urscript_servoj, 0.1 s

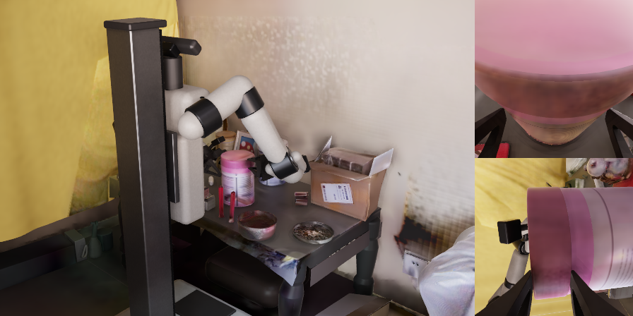R joints -22 21 -35 -75 97 56 -20, 446 72 180, 9 99 -14, -1 -14 -99, 32. L joints -4 48 -12 -87 16 -13 -74, 444 202 119, 10 -86 -50, -99 -12 0, 90. Camera -1063 -1122 905, 72 60 -34, 64 -77 0
servoj([-0.3791, 0.3626, -0.6073, -1.3107, 1.6947, 0.9825, -0.3506]) # right
rq_move(163) # right
servoj([-0.0708, 0.8446, -0.2015, -1.5154, 0.2869, -0.2192, -1.2905]) # left
rq_move(0) # left

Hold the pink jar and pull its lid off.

servoj([-0.3819, 0.3866, -0.6106, -1.3634, 1.7667, 0.9777, -0.2937]) # right
rq_move(255) # right
servoj([-0.0673, 0.8499, -0.2022, -1.5290, 0.2832, -0.2183, -1.2757]) # left
